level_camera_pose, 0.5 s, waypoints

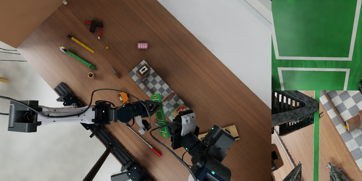R 137 641 -61, -38 79 48, 92 30 23, 27. L 82 713 13, 92 32 22, -33 94 -1, 74. Camera 911, -1 99 11, 100 1 0
R534660235462579548592530523027 L520678253592532522467594499074

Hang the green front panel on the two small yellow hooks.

R534660235462579548592530523028 L521677253593531523469595499033
